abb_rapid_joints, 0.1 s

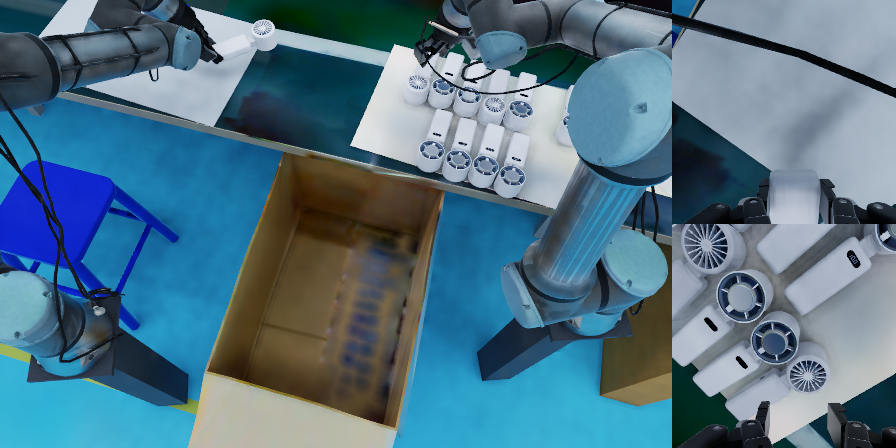R joints 99 -80 113 -139 -85 -18, 538 -264 139, 25 13 -96, -47 88 0, 50. L joints 62 -60 97 -146 -107 41, 643 231 83, 13 -40 -91, 95 32 -1, 42. Camera -294 8 1061, 43 -3 -90, -8 -100 -1
T_ROB_R: MoveAbsJ [99.4,-79.8,113.1,-139.1,-84.9,-18.0], vmax, fine, tool0;
T_ROB_R: g_MoveTo 50.5;
T_ROB_L: MoveAbsJ [61.9,-59.8,97.3,-145.6,-106.9,40.7], vmax, fine, tool0;
T_ROB_L: g_MoveTo 41.6;

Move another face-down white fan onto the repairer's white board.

T_ROB_R: MoveAbsJ [92.5,-81.9,120.7,-145.8,-90.8,1.7], vmax, fine, tool0;
T_ROB_R: g_MoveTo 51.1;
T_ROB_L: MoveAbsJ [69.1,-61.9,104.5,-155.3,-100.3,23.2], vmax, fine, tool0;
T_ROB_L: g_MoveTo 1.7;
